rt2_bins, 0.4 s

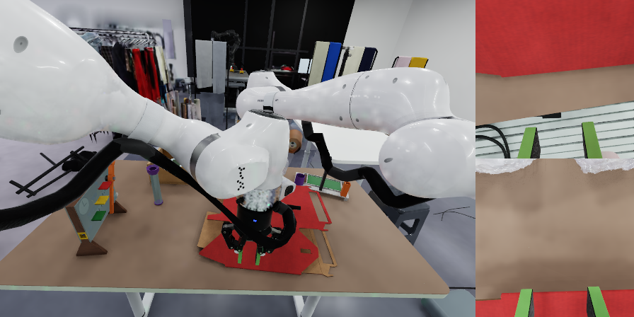R 668 -67 116, 0 0 -100, -9 -100 0, 44. L 293 -37 86, -8 1 -100, -9 -100 0, 37. Camera -19 17 532, 87 -3 -49, -1 -100 6

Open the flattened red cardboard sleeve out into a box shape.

0 127 128 99 128 128 128 126 130 129 81 128 128 128 149
